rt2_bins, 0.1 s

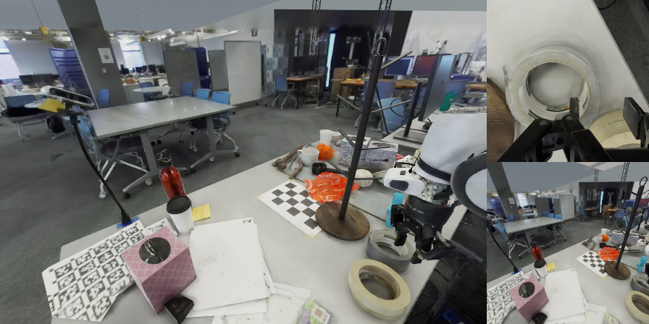R 446 -52 80, -1 2 -100, -82 58 2, 47. Camera 428 455 517, 71 -54 -46, -63 -78 -5

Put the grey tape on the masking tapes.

0 128 128 124 128 128 128 118
